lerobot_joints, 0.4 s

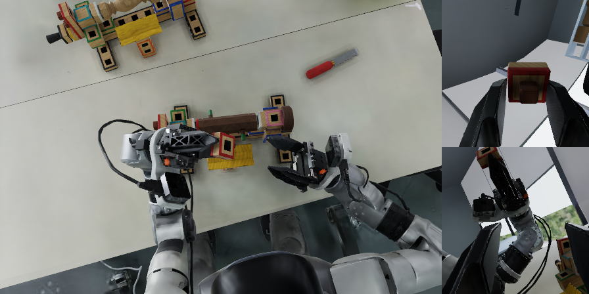R joints 1 -64 27 -31 87 -23 42, 215 -73 226, 42 79 46, 88 -22 -42, 52. L joints -50 0 10 11 -23 -58 -75, 228 14 344, -22 -74 64, -21 -60 -77, 31. Camera 146 32 834, 16 -4 -99, -22 -98 0
{"right_j1.pos": 0.8, "right_j2.pos": -64.2, "right_j3.pos": 26.5, "right_j4.pos": -31.5, "right_j5.pos": 86.9, "right_j6.pos": -23.2, "right_j7.pos": 42.3, "right_grip.pos": 63, "left_j1.pos": -50.0, "left_j2.pos": 0.4, "left_j3.pos": 9.8, "left_j4.pos": 10.9, "left_j5.pos": -23.1, "left_j6.pos": -58.4, "left_j7.pos": -74.6, "left_grip.pos": 37}

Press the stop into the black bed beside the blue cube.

{"right_j1.pos": 0.7, "right_j2.pos": -64.2, "right_j3.pos": 26.5, "right_j4.pos": -31.5, "right_j5.pos": 86.9, "right_j6.pos": -23.2, "right_j7.pos": 42.3, "right_grip.pos": 62, "left_j1.pos": -45.7, "left_j2.pos": 6.8, "left_j3.pos": 2.8, "left_j4.pos": 8.3, "left_j5.pos": -17.4, "left_j6.pos": -49.7, "left_j7.pos": -74.4, "left_grip.pos": 0}
